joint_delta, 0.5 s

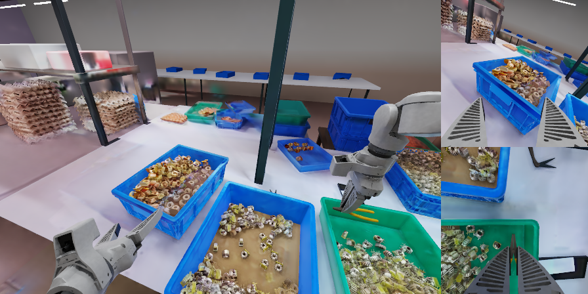R joints 61 -77 -147 -115 22 -46 59, 309 -402 103, 8 -1 -100, 96 -27 8, 13. L joints 141 -18 -10 -166 -18 31 -11, 212 261 165, 92 0 -38, 13 -94 32, 119. Base. Camera -119 26 594, 87 0 -50, 0 -100 0

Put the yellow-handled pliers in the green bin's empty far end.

R464511471504536514402487 B500500500
